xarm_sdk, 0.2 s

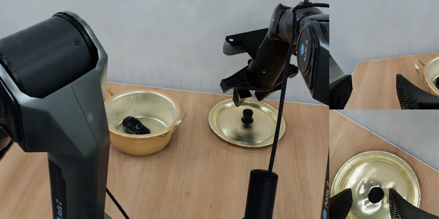R 455 -47 74, 32 21 -92, 52 -85 -1, 49. L 289 335 159, 94 15 -31, 9 -98 -20, 60. Camera -269 -5 590, 77 15 -62, 19 -98 0
right.set_servo_cartesian([455.5, -47.3, 74.0, -179.1, -22.7, 31.3])
right.set_gripper_position(420)
left.set_servo_cartesian([289.2, 335.2, 158.7, -147.1, -68.3, -25.9])
left.set_gripper_position(512)

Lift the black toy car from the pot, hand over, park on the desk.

right.set_servo_cartesian([442.2, -17.1, 122.2, -179.4, -22.0, 39.5])
right.set_gripper_position(431)
left.set_servo_cartesian([289.2, 335.1, 158.7, -147.1, -68.2, -26.0])
left.set_gripper_position(518)
